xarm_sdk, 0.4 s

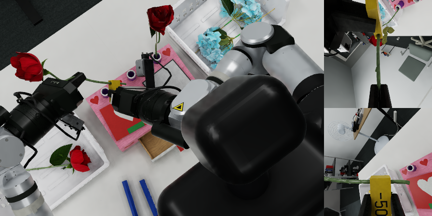R 358 76 346, 75 35 -57, -25 -64 -73, 28. L 427 130 432, 23 -91 -34, 66 40 -63, 4. Camera 104 121 1354, 15 -11 -98, -60 -80 0
right.set_servo_cartesian([358.4, 76.1, 346.5, -127.9, -23.0, -48.2])
right.set_gripper_position(259)
left.set_servo_cartesian([427.4, 130.2, 431.6, -118.3, 44.2, 173.7])
left.set_gripper_position(38)

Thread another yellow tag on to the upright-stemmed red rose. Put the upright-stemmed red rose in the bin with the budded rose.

right.set_servo_cartesian([358.8, 78.3, 348.0, -127.7, -23.1, -48.0])
right.set_gripper_position(395)
left.set_servo_cartesian([427.4, 130.1, 431.5, -118.2, 44.2, 173.7])
left.set_gripper_position(0)
